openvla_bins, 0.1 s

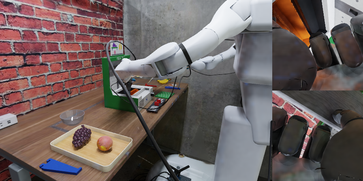R 191 -159 1246, -76 58 31, 60 80 -3, 3, tips -13 -150 240, -13 -161 242, -3 -137 150, 18 -140 143, 34 -152 127. L -59 1 1113, -28 73 63, 1 -65 76, 77, tips -56 122 240, -57 212 239, -19 146 142, 0 150 131, 19 159 122. Camera 418, 0 -96 -28

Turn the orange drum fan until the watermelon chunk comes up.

128 128 128 128 128 128 0 128 128 128 128 128 128 128 128 128 128 128 128 128 128 128 123 127 130 128 128 128 217 128 128 128 128 128 128 128 128 128 128 128 128 128 128 128
